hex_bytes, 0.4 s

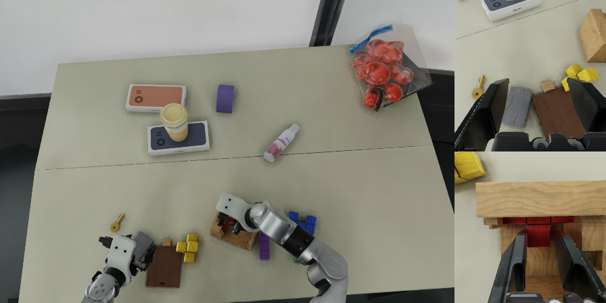R -2 1011 281, -47 86 19, 39 2 92, 23. L -220 931 207, 31 56 77, 93 1 -38, 60. Camera 1058, -2 90 43, 100 2 0

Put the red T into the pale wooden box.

7C5800868800800800E3C80080080080080080043D
